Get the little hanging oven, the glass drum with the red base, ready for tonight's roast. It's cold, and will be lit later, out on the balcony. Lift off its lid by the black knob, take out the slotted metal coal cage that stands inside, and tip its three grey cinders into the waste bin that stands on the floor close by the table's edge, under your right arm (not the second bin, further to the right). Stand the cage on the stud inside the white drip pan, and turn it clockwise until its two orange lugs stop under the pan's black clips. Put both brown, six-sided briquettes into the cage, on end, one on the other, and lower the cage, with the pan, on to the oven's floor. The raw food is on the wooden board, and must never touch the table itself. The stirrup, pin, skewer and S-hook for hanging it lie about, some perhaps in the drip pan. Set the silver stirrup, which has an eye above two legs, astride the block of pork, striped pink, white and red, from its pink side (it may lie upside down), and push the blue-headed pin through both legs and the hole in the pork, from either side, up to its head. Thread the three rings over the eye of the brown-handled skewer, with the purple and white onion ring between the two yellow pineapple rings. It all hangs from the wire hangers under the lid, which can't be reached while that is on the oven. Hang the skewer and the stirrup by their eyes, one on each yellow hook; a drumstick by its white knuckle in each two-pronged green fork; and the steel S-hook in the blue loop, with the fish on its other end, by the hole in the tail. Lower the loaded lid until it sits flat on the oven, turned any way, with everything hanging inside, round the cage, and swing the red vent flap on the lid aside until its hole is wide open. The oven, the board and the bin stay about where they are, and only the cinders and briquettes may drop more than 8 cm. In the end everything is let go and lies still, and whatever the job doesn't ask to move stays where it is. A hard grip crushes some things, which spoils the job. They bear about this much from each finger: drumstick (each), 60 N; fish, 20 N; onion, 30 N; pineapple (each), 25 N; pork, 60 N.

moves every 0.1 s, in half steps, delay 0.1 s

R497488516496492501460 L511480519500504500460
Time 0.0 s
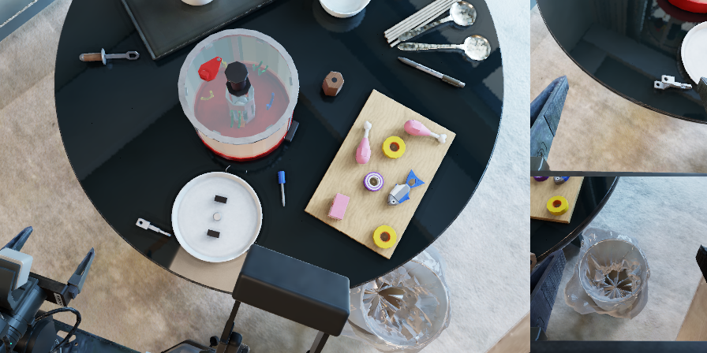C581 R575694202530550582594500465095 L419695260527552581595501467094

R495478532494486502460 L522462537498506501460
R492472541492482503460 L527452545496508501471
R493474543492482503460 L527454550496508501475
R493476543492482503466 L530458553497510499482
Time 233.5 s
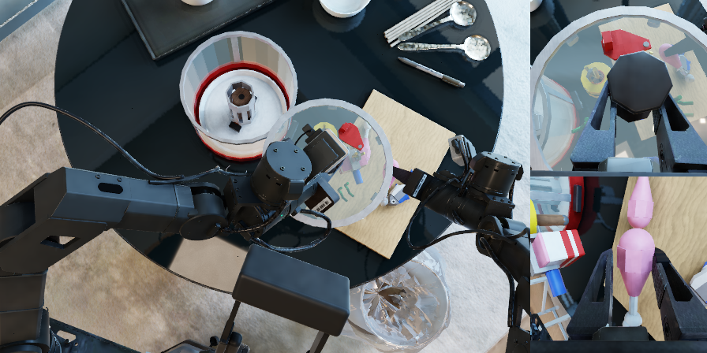C581 R557722291440561551566574489028 L526682290563559552563501423026

R505490502
R505490502
R506490504
R504492505
R503496501
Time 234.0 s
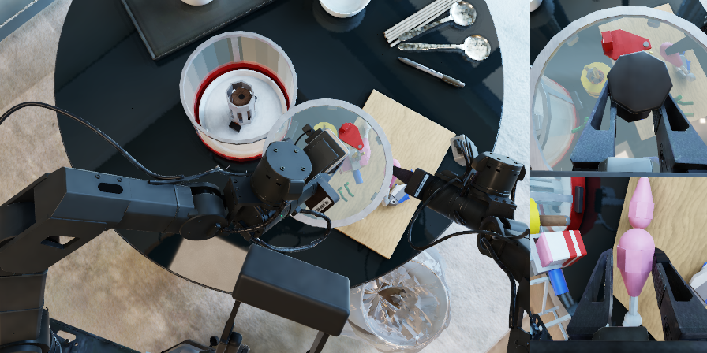C581 R557721291440561552566574489028 L526682290563559552563501423026

hold
hold
R495498493492508512490
R490496485480516522490
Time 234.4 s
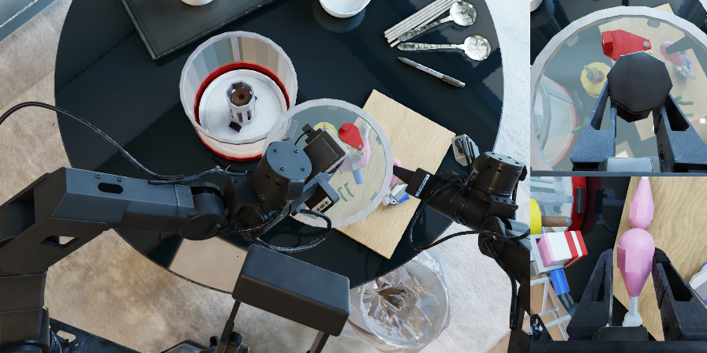C581 R557720291439560552564576487028 L526682290563559552563501423026

R488498479476518526490
R486498480477516525490
R488498479477516525490
R488498479476516526490
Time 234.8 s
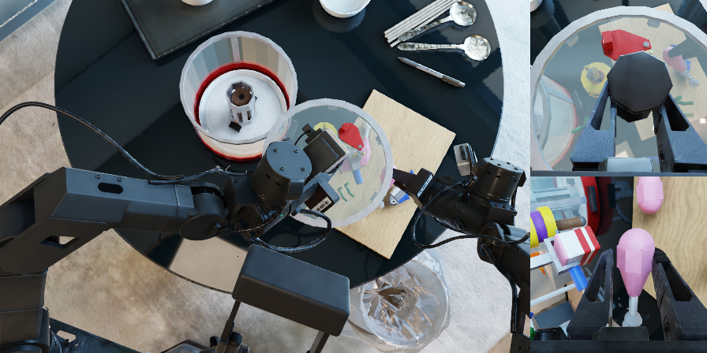C581 R554719287434556550543583464028 L526682290563559552563501423026

R488498479476516526490
R488498479476516526490
R488498479476516526490
R488498479475516524490
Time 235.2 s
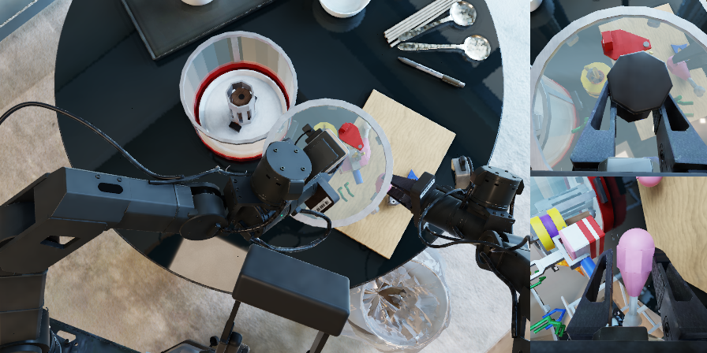C581 R552719283430552549522581445028 L526682290563559552563501423026

R488498479475514524490
R485498478475514524490
R488498479473514525490
R487498477473514525490
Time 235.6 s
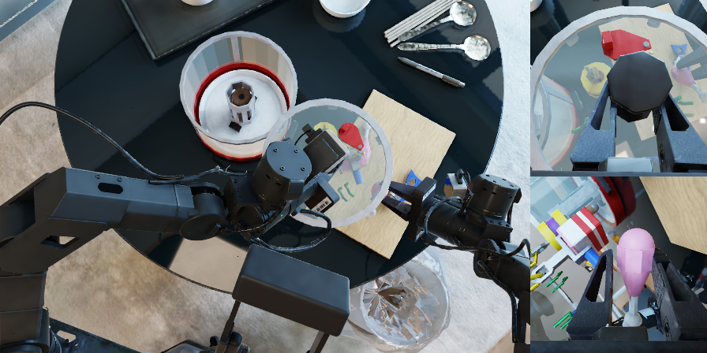C581 R549718280426548547504573431028 L526682290563559552563501423026

R488498479473512525490
R488498479473512525490
R489498481473512525490
R488498479472512523490
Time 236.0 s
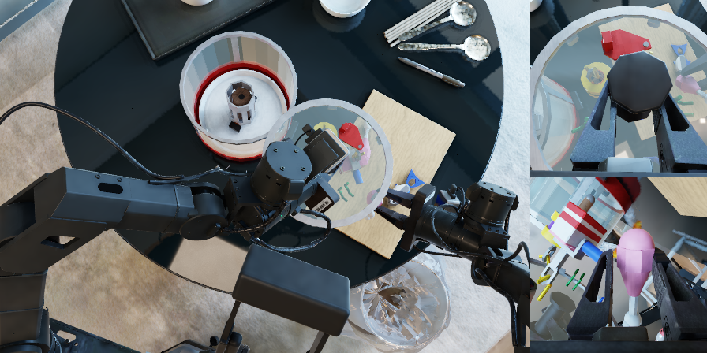C581 R547717276422543545485557419028 L526682290563559552563501423026

R488498479470512524490
R487498477470512524490
R488498479470510524490
R488498479470510524490
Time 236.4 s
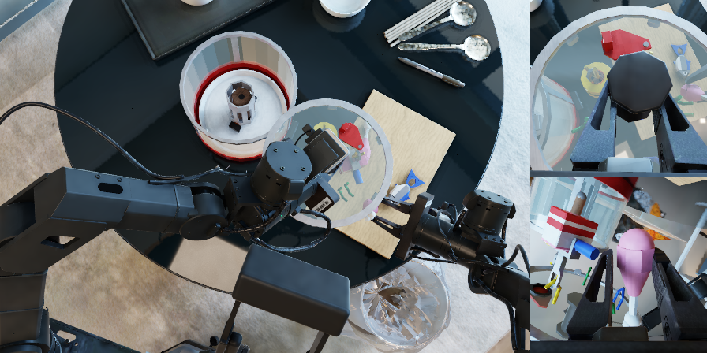C581 R545716272419539543469535411028 L526682290563559552563501423026

R484496480470510524490
R481496477470508524490
R477494483474506522490
R474490488475506520490
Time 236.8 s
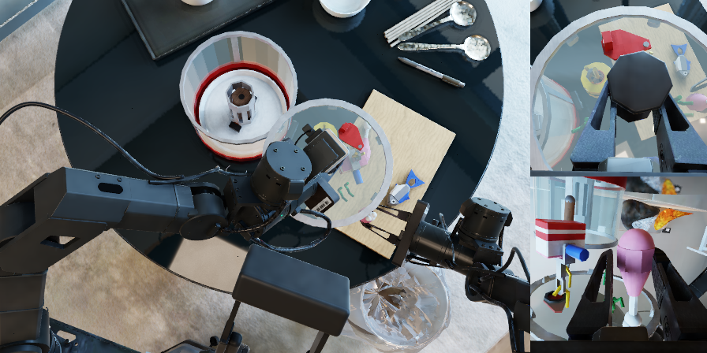C581 R542716269416534542459510409028 L526682290563559552563501423026

R481492494485504512490
R484494502495500504490
R486494507
R484494508
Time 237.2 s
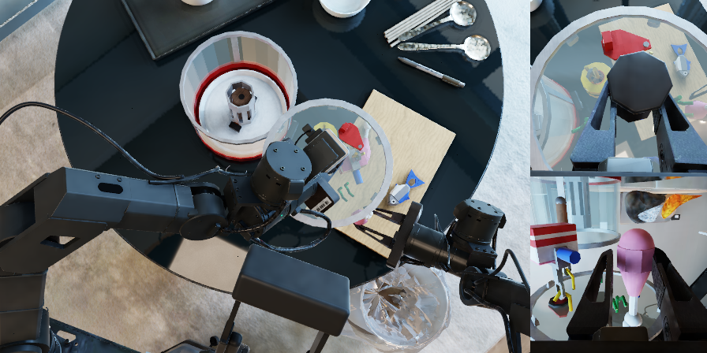C581 R539714269414532541458501409028 L526682290563559552563501423026

R486494509
R488492509
R489492510
R491494510
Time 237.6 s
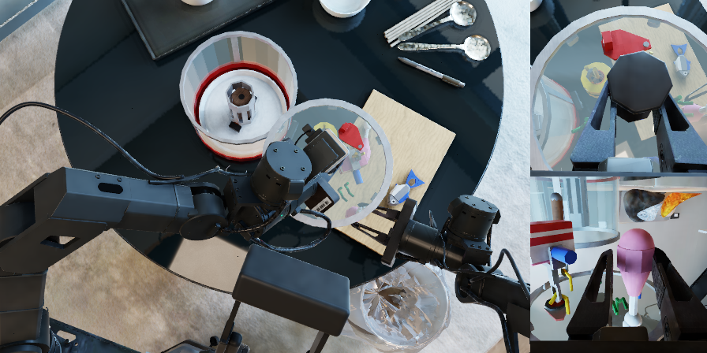C581 R537713270414532541458501409028 L526682290563559552563501423026

R493498505
hold
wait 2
R494494500
R490484497
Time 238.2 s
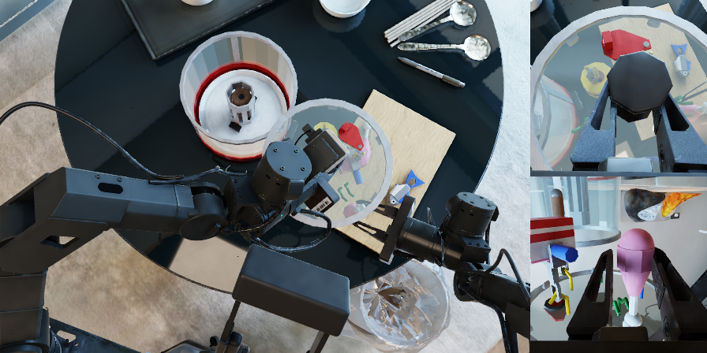C581 R536712271414532540458501409028 L526682290563559552563501423026

R490480502
R492484503
R493490505
R496490506
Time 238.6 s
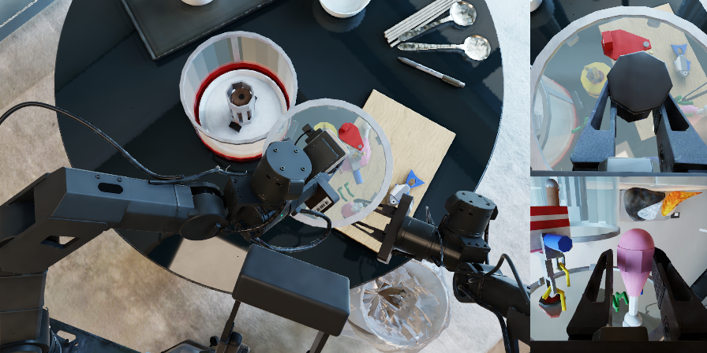C581 R534709271414532540458501409028 L526682290563559552563501423026

R498492505
R499496503
hold
hold
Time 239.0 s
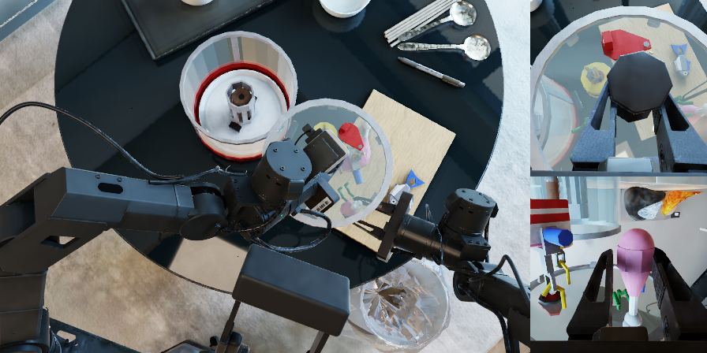C581 R534708272414532540458501409028 L526682290563559552563501423026

R497500503
R496502506
R493502509
R492502512
R492502512
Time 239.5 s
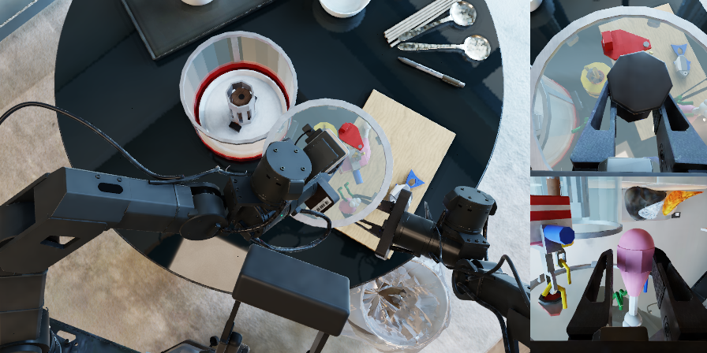C581 R533707274414532541458502409028 L526682290563559552563501423026

R492504512
R491506510
R491508510
R495510508
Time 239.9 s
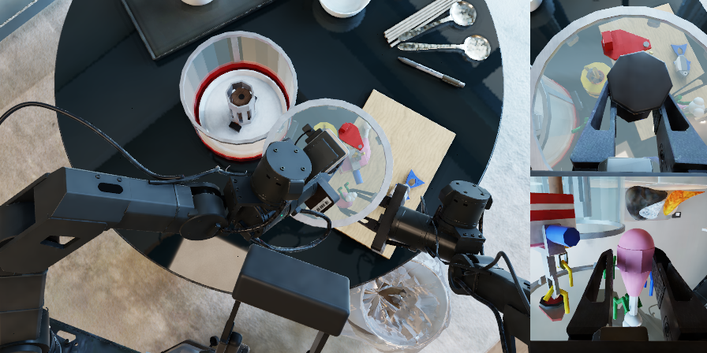C581 R532708276414532541458502409028 L526682290563559552563501423026

R496514506
R497512503
R498508501
hold
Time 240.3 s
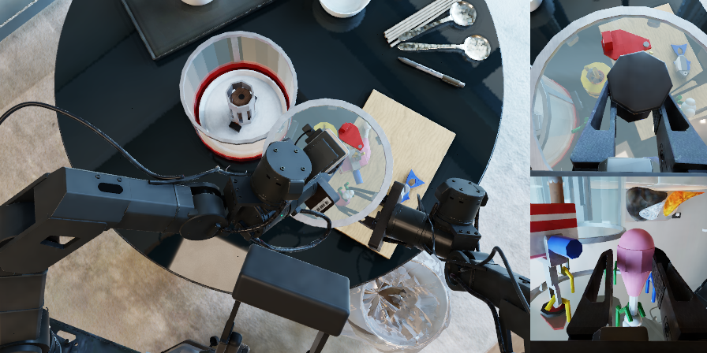C581 R531709276414532540458502409028 L526682290563559552563501423026

hold
hold
R500502500500500500514
R500502500498500501513
R500502500498500501511
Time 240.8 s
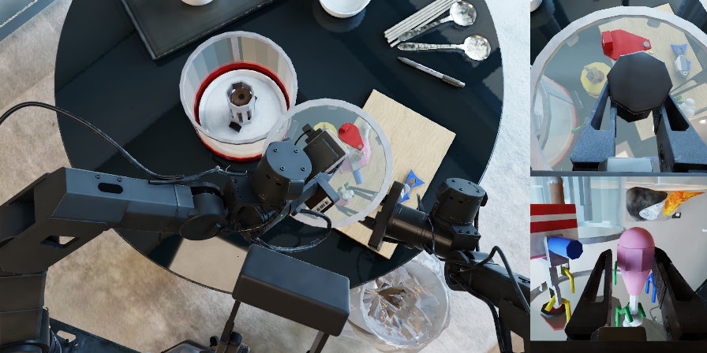C581 R531709276414532541458502409039 L526682290563559552563501423026

hold
hold
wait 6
R527500488
R553500476
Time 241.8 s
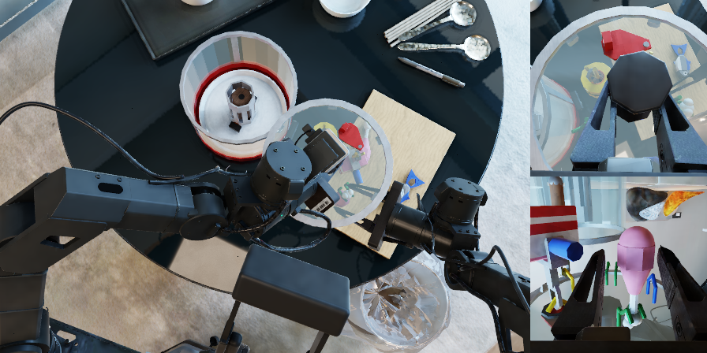C581 R532709276414531540459501409040 L526682290563559552563501423026

R554500480
R554496480503500497500
R559496476507496495500
R549506488509490484500
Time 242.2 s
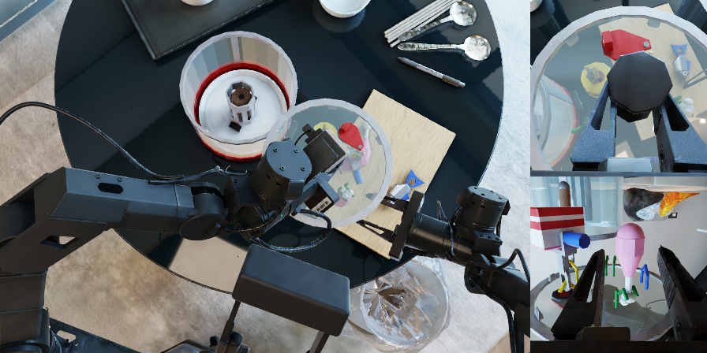C581 R543711270414532539460503408040 L526682290563559552563501423026

R529508504514482475500
R509506514516478475500 L478484515502492499490
R506508515514478475500 L455470529502482499490
R500504511510484486500 L460470530500484500490
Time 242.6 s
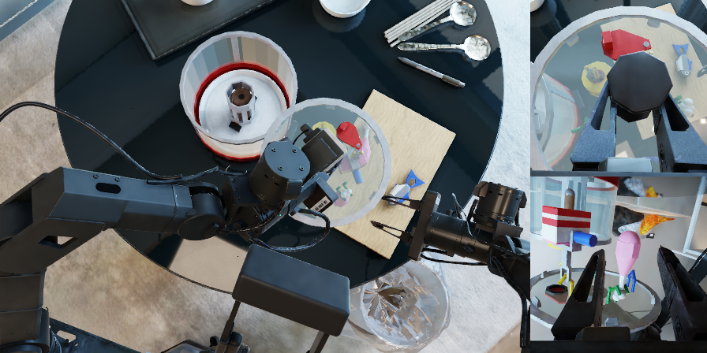C581 R547712271416544531475519405040 L522680292560559555567501426026

R502502512512484485505 L460464530499484498490
R505508513515480477505 L455464529500480500490
R504506511511486483500 L467472521500486500490
R500504513512484485500 L466464523501486497490
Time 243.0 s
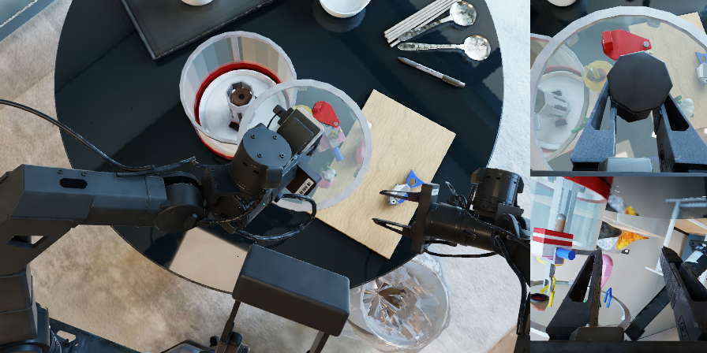C581 R548713274418552525489530405045 L514673298553558562576501435026

R503508514515480477500 L457462529500482500490
R500506513512486485500 L463474522501486502490
R501502515512486485500 L463466527501484497490
R504508516515480477500 L454466530500480500490
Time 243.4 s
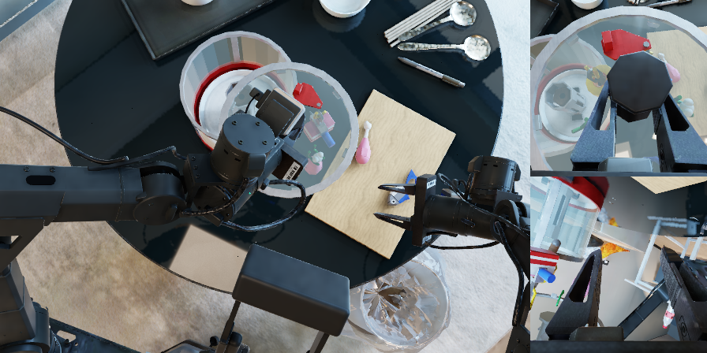C581 R549715275422559522502537407045 L508668302548558566581500441026

R501504515512484485500 L464474524501484502490
R499504515512484485500 L463466527502484499490
R502510516515480477500 L455466529500480500490
R499504515512486485500 L465476521501486502490
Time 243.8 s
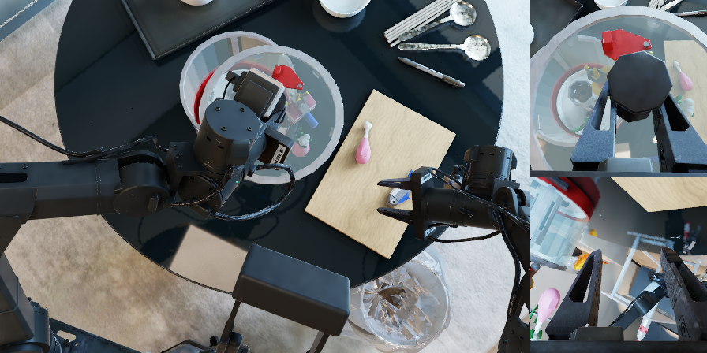C581 R549717278429568518520544412045 L501662306539558571587501451026

R497502516512486485500 L463470527502484499490
R501508519515480477500 L455466529500480500490
R497504516512484485500 L465476521501486502490
R497504516512484485500 L464468524500486500490
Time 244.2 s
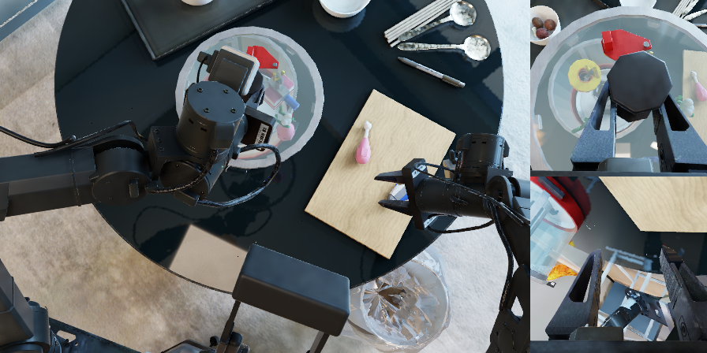C581 R549718281436575516535548419045 L493655312531557576592500462026

R501508519515480477500 L455468527499480503490
R495504517512486485500 L464476524501484502490
R494504519512484485500 L463474527501484502490
R499510522515478477500 L457472527499482503490
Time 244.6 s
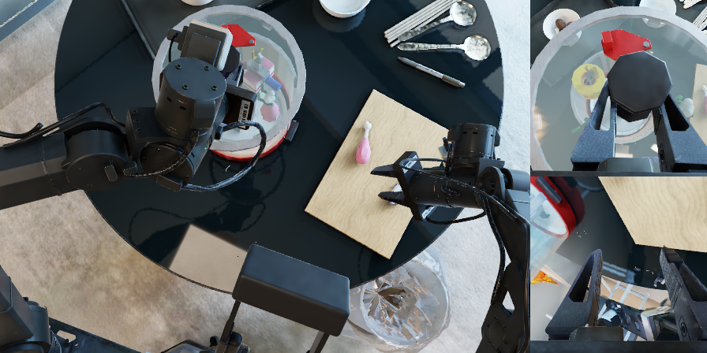C581 R550719285445582516551548428045 L485649316523558578596500472026

R496510529518476474500 L461482544501482502490
R494508530518476474500 L476500556501486502490
R494508530519476476500 L490516536500492504490
R493508533519476476500 L497516514498496507490
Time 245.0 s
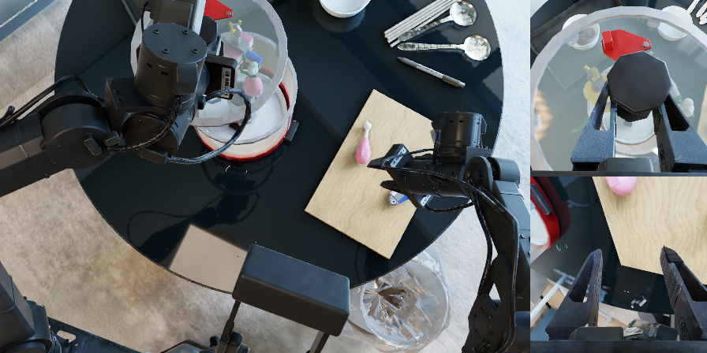C581 R550721290458589518570545444045 L480647324517557580598500480026

R493508533518476474500 L501510502
R492508535520474473500 L501506502
R489508534517476477500 L500508500
R490506529514482480500 L500510500
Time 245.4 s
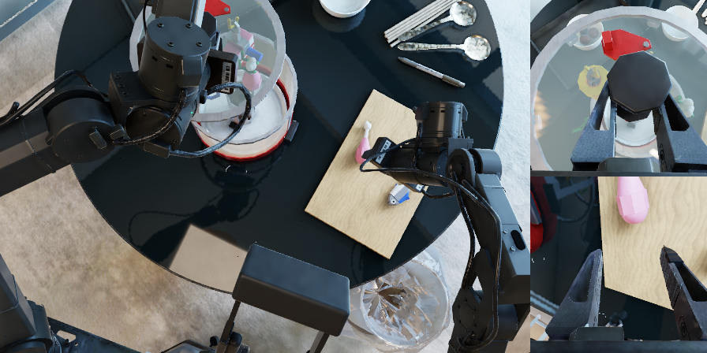C581 R549723296469592523584538460045 L481647324517558580598500480026

R492504524513484483500 L500508500
R495500515507490491500 L500506500
R495500515506494493500
R497502514507492491500
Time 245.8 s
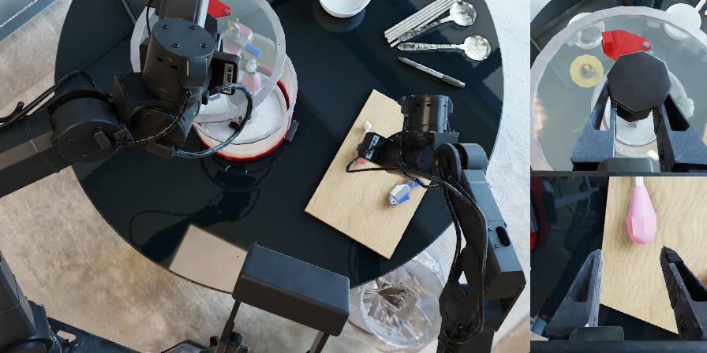C581 R548724299475593526589532468045 L481648324516558580598501480026

R495504515507490491500
R493504515507490491500
R495504517508490488500
R495502510505492492500
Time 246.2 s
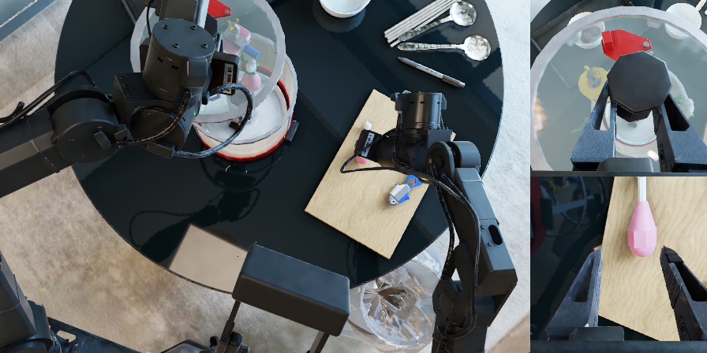C581 R548725302480594529593527476045 L481648324516558580598501480026

R496500506
hold
hold
hold
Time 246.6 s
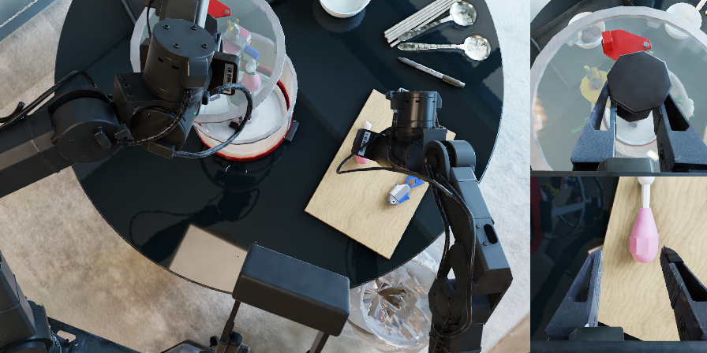C581 R547725303481594530594526477045 L481648324515558580598501480026

hold
hold
hold
hold
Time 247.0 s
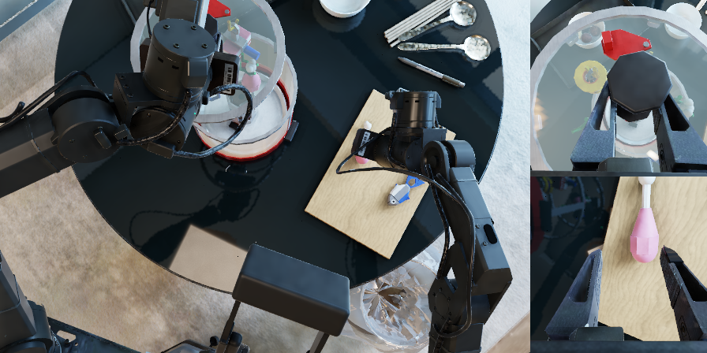C581 R547725303481594530594526477045 L481648324515558580598501480026

hold
hold
hold
hold
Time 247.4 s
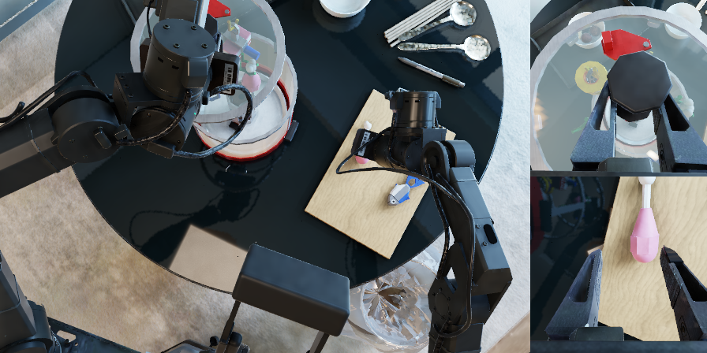C581 R547725303481594530594526477045 L481648324515558580598501480026

hold
hold
R501520497
R502536495
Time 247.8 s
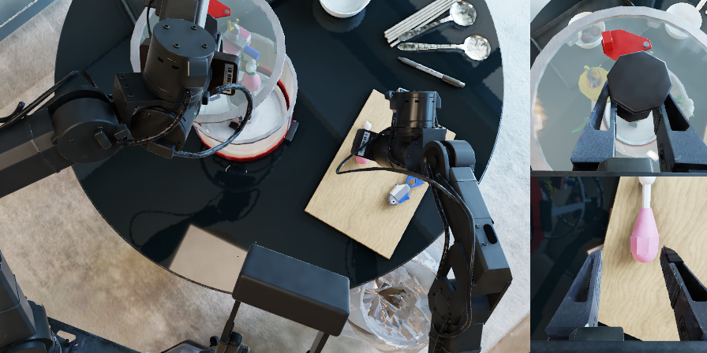C581 R547725303481593531594526478045 L481648324515558580598501480026

R505544490
R507528491
R507520495
R502516499
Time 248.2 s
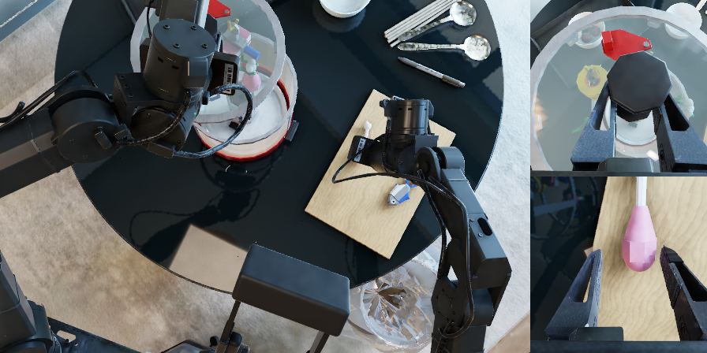C581 R547733302482594529594525478045 L481648324515558580598501480026

R502516499
R504514499
R504512500
R503514501
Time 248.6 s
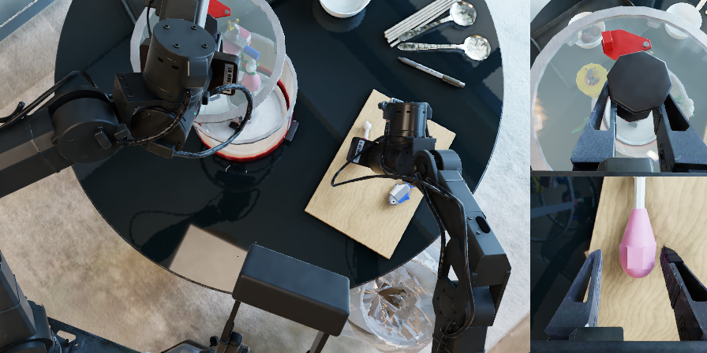C581 R547735302482594530594525478045 L481648324515558580598501480026

R503516501
R501518497
R503512497499500503461
R502506499499500503461
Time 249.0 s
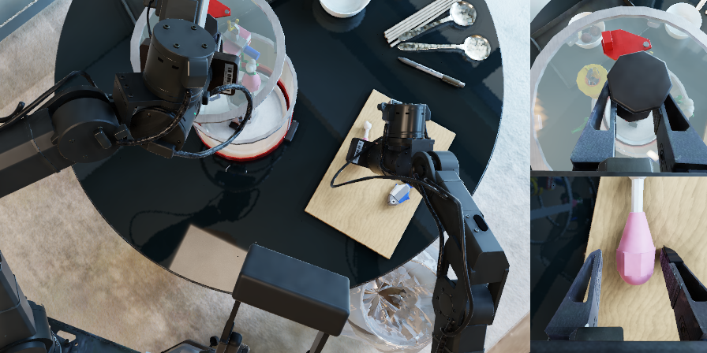C581 R547737302481594530594526478032 L481648324515558580598501480026

R504502500500500500474
R504504499500500500478
R504504499500502500478
R504502500500502500478
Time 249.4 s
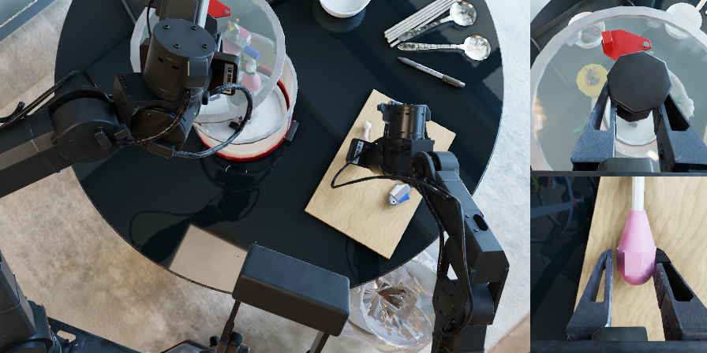C581 R547737302481594530594526478029 L481648324515558580598501480026

hold
hold
hold
hold
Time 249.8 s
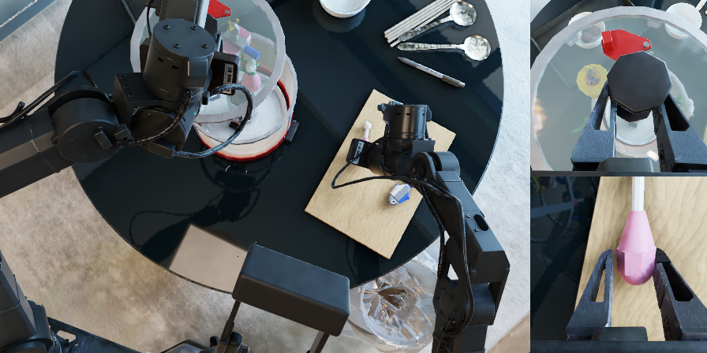C581 R547737302481593530594526478029 L481648324515558580598501480026

hold
R498468501
R496436500
R488412492515496501490
R480398486529492504490
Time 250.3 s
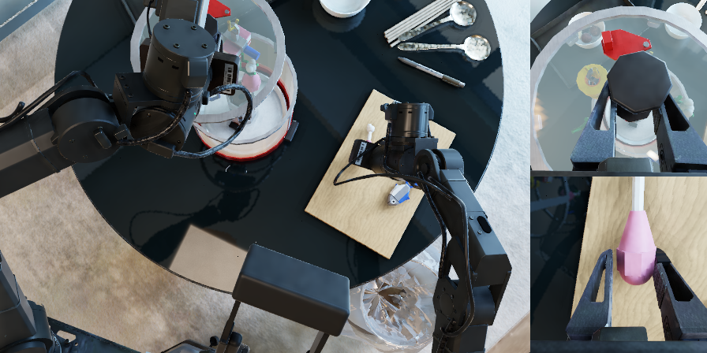C581 R547731301482593531594526478029 L481648324515558580598501480026

R473406463536488504490
R469426452538486505490
R462438450540486504490
R457442452539486503490
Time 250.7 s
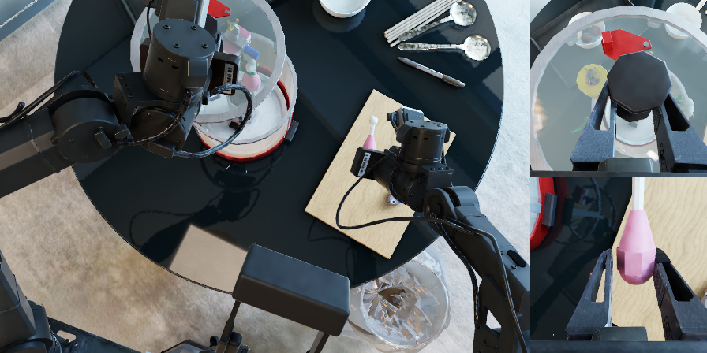C581 R544716296478582553595531491029 L481648324515558580598501480026

R446442464540488504490
R442444475540488504490
R437446479540488504490
R433450480540488504490
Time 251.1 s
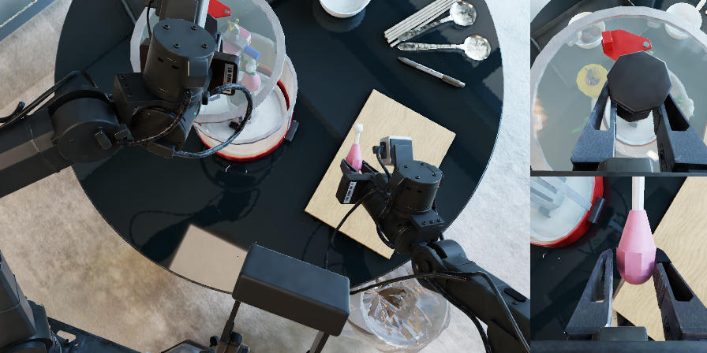C581 R534706291471564571594534507029 L481648324515558580598501480026

R427454487540486504490
R424458490537488503490
R449472493525492504490
R445478495522490502490
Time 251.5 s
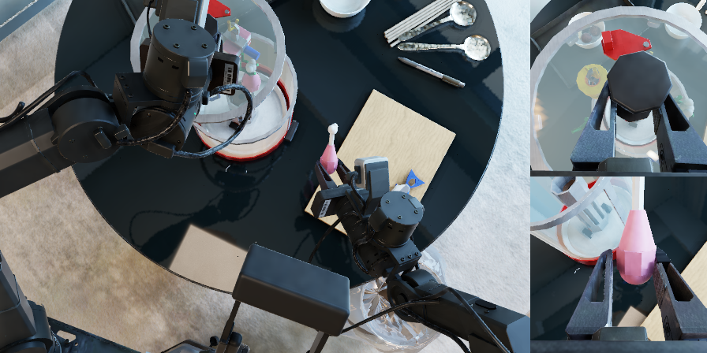C581 R521698290465543583592531522029 L481648324515558580598501480026

R438470499529490502490
R440470499525492504490
R438476499525492504490
R432470506529492504490
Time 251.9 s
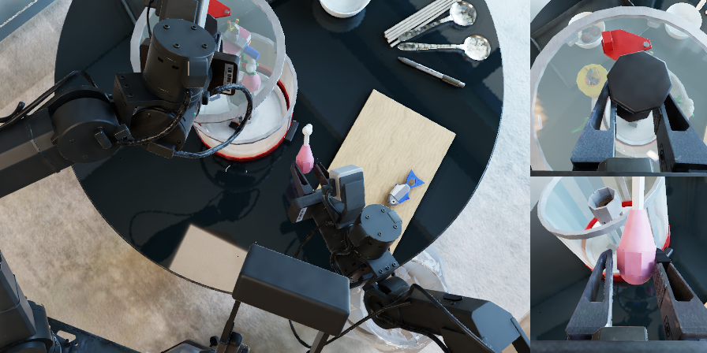C581 R512693291462530587591528530029 L481648324515558580598501480026

R431472504527490503490
R429476505525490504490
R428470512529492504490
R425468511529492504490
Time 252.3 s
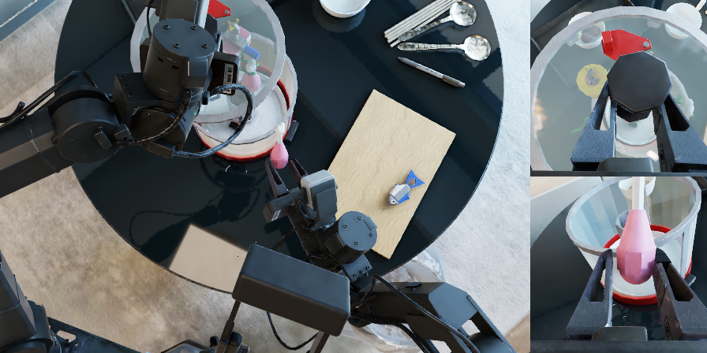C581 R500690293457514589589523539029 L481648324515558580598501480026

R423476511527490503490
R422472514527490505490
R421470516527492505490
R446478509518494504490
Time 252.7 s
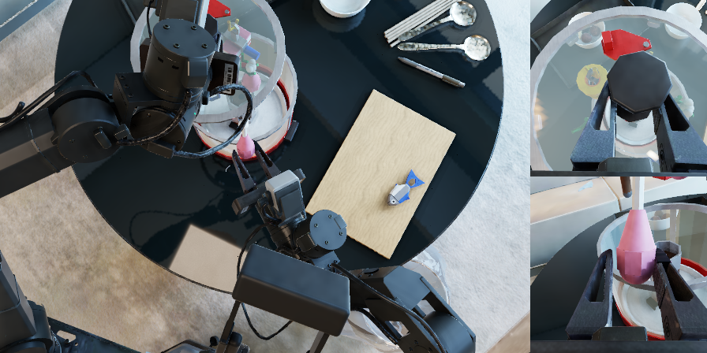C581 R487687296453498588587516547029 L481648324515558580598501480026

R447480511518494504490
R436476517523494504490
R425474521525494506490
R440484510518494502490
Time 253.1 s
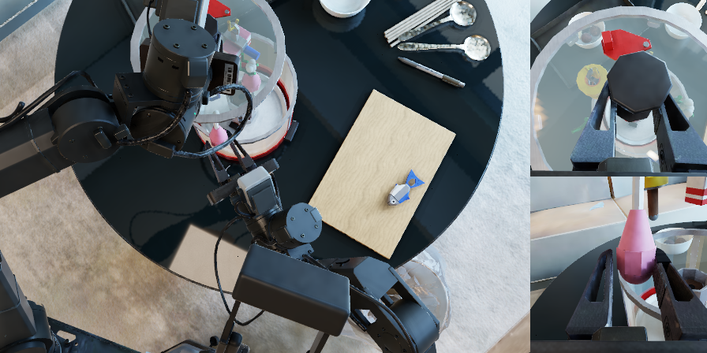C581 R476685300450486586585511551029 L481648324515558580598501480026

R443484513518494502490
R435478520520494503490
R424472524524494506490
R440484511516494503490
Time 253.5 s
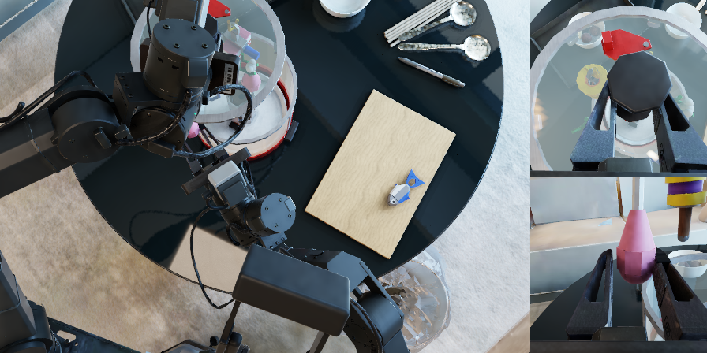C581 R463684304447475581583505556029 L481648324515558580598501480026

R452482514513496501490
R459476522516496503490
R459468522517496505490
R466472517514498503490
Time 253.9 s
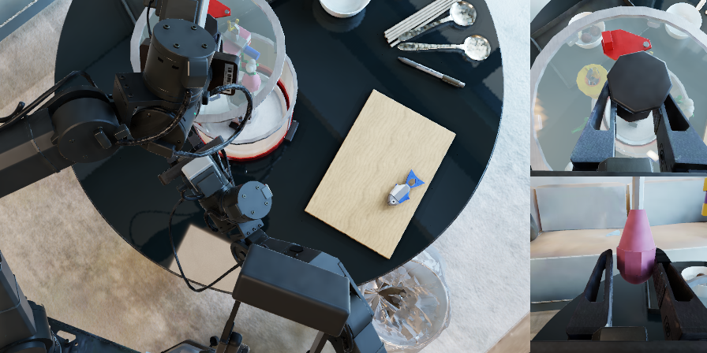C581 R456682308446469578582501557029 L481648324515558580598501480026

R472482506510498503490
R488482507
R497480510
R502480512
